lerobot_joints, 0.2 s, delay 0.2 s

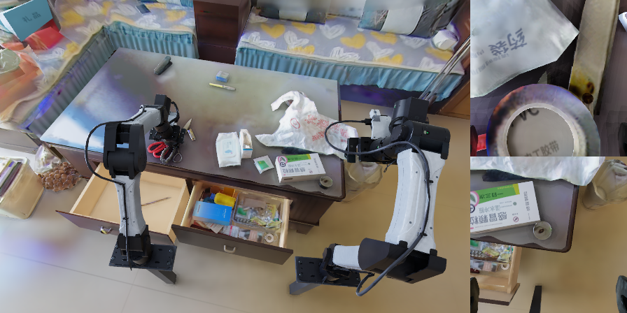R joints -12 76 98 -85 -5 -12, 269 -351 629, 47 0 -88, 3 -100 2, 98. L joints 1 125 94 -43 1 5, 481 318 351, 28 -1 -96, -6 -100 -1, 98. Camera -177 10 1217, 57 2 -82, 7 -100 3
{"right_j1.pos": -12.0, "right_j2.pos": 76.2, "right_j3.pos": 98.4, "right_j4.pos": -84.8, "right_j5.pos": -5.3, "right_j6.pos": -12.3, "right_grip.pos": 100, "left_j1.pos": 0.9, "left_j2.pos": 125.0, "left_j3.pos": 94.4, "left_j4.pos": -43.1, "left_j5.pos": 0.8, "left_j6.pos": 4.6, "left_grip.pos": 100}

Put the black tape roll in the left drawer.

{"right_j1.pos": -12.0, "right_j2.pos": 76.2, "right_j3.pos": 98.4, "right_j4.pos": -84.8, "right_j5.pos": -5.3, "right_j6.pos": -12.3, "right_grip.pos": 100, "left_j1.pos": 1.3, "left_j2.pos": 125.2, "left_j3.pos": 94.2, "left_j4.pos": -42.4, "left_j5.pos": 1.6, "left_j6.pos": 5.1, "left_grip.pos": 100}
